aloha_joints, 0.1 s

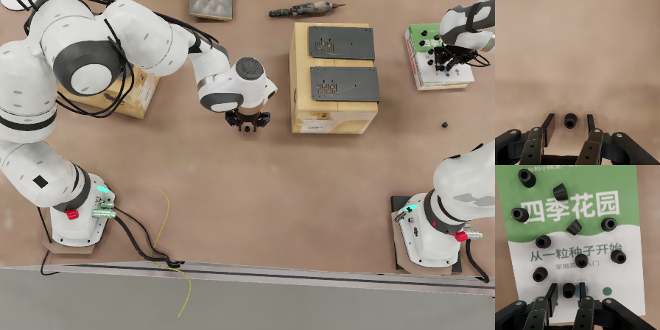R joints -4 16 -5 -135 4 149 -12, 503 -610 67, -1 0 -100, 2 -100 0, 32. L joints -42 31 -18 -124 20 152 -76, 265 38 15, 0 0 -100, 2 -100 0, 45. Camera -278 22 1205, 33 1 -94, 5 -100 1
[-0.740, 0.544, -0.316, -2.166, 0.349, 2.656, -1.323, 0.51, -0.071, 0.271, -0.095, -2.349, 0.062, 2.608, -0.211, 0.36]

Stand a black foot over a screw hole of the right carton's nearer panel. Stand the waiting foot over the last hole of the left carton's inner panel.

[-0.738, 0.539, -0.317, -2.172, 0.349, 2.658, -1.321, 0.50, -0.071, 0.271, -0.095, -2.349, 0.062, 2.607, -0.211, 0.37]
